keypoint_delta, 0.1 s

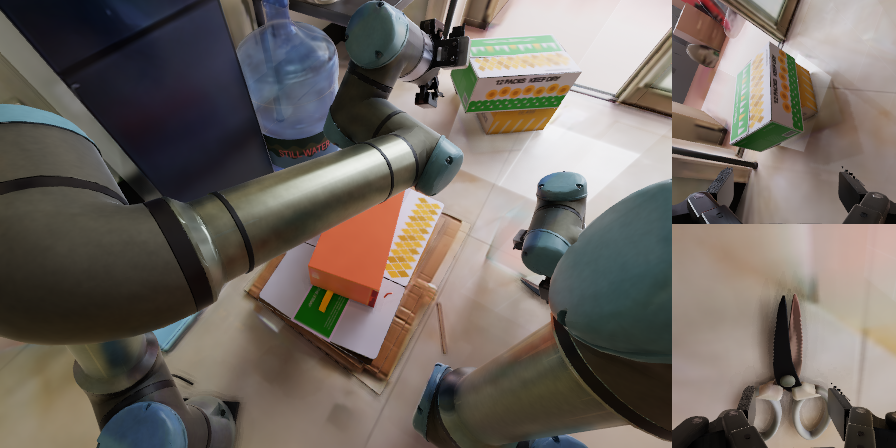R 505 716 242, 36 87 -34, 70 0 72, 61. L 205 375 607, 54 56 63, -3 76 -65, 85. Camera 761, -3 85 53, 100 4 0

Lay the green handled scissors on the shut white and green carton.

R500516499503500502494501495 L500500500500503497500496503
